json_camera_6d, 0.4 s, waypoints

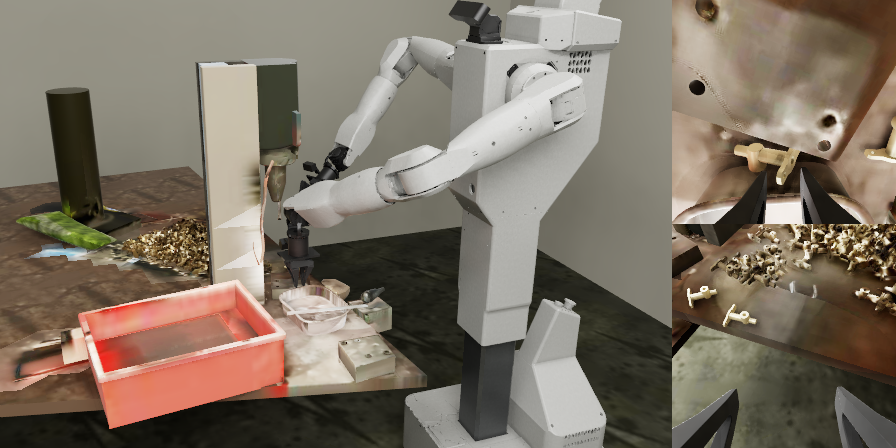R -102 -73 2390, -57 74 -36, -72 -22 66, 60. L -103 165 1969, 0 94 35, 91 -15 39, 20. Base. Head -6 56. Camera 888, 0 -94 -34
{"right": {"position": [-0.102, -0.073, 2.390], "rotation": [-0.408, -0.634, -0.658, -0.717, -0.224, 0.661], "gripper": 0.060}, "left": {"position": [-0.103, 0.165, 1.969], "rotation": [-0.415, -0.317, 0.853, 0.910, -0.149, 0.388], "gripper": 0.020}, "base": [0.000, 0.000, 0.000], "head": [-0.100, 0.979]}

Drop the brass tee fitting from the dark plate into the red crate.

{"right": {"position": [-0.103, -0.073, 2.390], "rotation": [-0.408, -0.634, -0.658, -0.717, -0.224, 0.661], "gripper": 0.062}, "left": {"position": [-0.100, 0.181, 1.969], "rotation": [-0.448, -0.287, 0.847, 0.894, -0.162, 0.418], "gripper": 0.020}, "base": [0.000, 0.000, 0.001], "head": [-0.100, 0.979]}
